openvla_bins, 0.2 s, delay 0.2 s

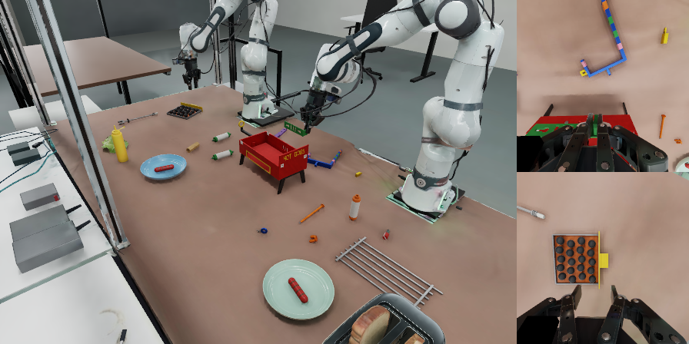R -392 -515 1984, 0 84 55, 49 -48 73, 51. L 209 -180 1405, -22 89 40, 58 45 -68, 7. Camera 806, 0 -84 -55

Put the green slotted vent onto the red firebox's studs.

128 128 128 128 128 128 151 127 136 131 128 128 128 0
